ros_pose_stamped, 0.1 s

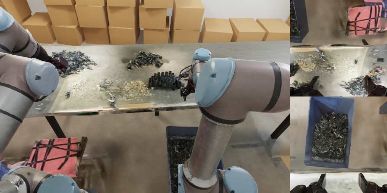R 518 -271 85, 4 -1 -100, -2 100 -1, 67. L 374 355 423, 49 -3 -87, 2 100 -2, 88. Camera -212 31 873, 69 -4 -72, -5 -100 0
right_pose: {position: {x: 0.5182, y: -0.2709, z: 0.0853}, orientation: {x: -0.011, y: 1.000, z: -0.006, w: 0.021}}
right_gripper: {position: 0.0667}
left_pose: {position: {x: 0.3739, y: 0.3549, z: 0.4232}, orientation: {x: 0.008, y: 0.968, z: -0.011, w: 0.252}}
left_gripper: {position: 0.0876}

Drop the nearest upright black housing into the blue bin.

right_pose: {position: {x: 0.6226, y: -0.2322, z: 0.0939}, orientation: {x: 0.028, y: 1.000, z: -0.002, w: 0.007}}
